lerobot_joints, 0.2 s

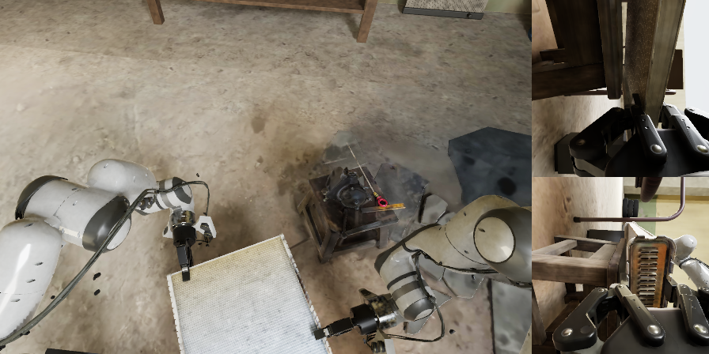R joints -3 41 13 -149 76 105 -100, 174 -177 38, -38 92 -8, -7 6 100, 49. L joints -22 60 7 -93 -40 67 -102, 298 224 39, -95 -30 -4, -4 1 100, 23. Camera 35 -45 978, 58 5 -81, 9 -100 0
{"right_j1.pos": -3.0, "right_j2.pos": 40.5, "right_j3.pos": 12.7, "right_j4.pos": -149.2, "right_j5.pos": 76.1, "right_j6.pos": 105.1, "right_j7.pos": -100.0, "right_grip.pos": 56, "left_j1.pos": -21.9, "left_j2.pos": 60.0, "left_j3.pos": 7.4, "left_j4.pos": -92.8, "left_j5.pos": -39.7, "left_j6.pos": 66.6, "left_j7.pos": -101.7, "left_grip.pos": 26}

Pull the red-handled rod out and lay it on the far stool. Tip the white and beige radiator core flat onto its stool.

{"right_j1.pos": -3.7, "right_j2.pos": 49.9, "right_j3.pos": 13.1, "right_j4.pos": -144.0, "right_j5.pos": 76.5, "right_j6.pos": 102.0, "right_j7.pos": -101.4, "right_grip.pos": 10, "left_j1.pos": -21.0, "left_j2.pos": 65.1, "left_j3.pos": 7.5, "left_j4.pos": -86.6, "left_j5.pos": -37.9, "left_j6.pos": 62.7, "left_j7.pos": -104.0, "left_grip.pos": 0}
